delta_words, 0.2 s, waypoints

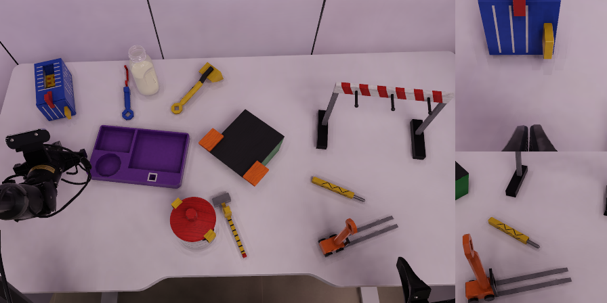R 289 591 108, -13 49 86, 99 2 14, 100. L -406 783 399, -20 58 79, 97 0 24, 0. Camera 850, -3 90 44, 100 3 0

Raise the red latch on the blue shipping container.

L left 11 down 9 away 33 tipaway 6 tipleft 1
